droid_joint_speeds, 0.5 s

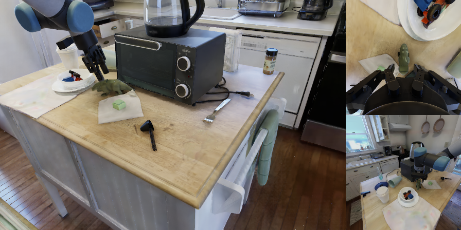R joints -178 -71 114 -141 -103 -119, 552 92 82, 13 -22 -97, 87 49 0, 58. Camera 10 -547 411, 71 44 -55, 51 -86 -4

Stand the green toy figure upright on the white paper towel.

[-0.01, 0.05, 0.01, -0.06, 0.00, -0.01, 0.31]
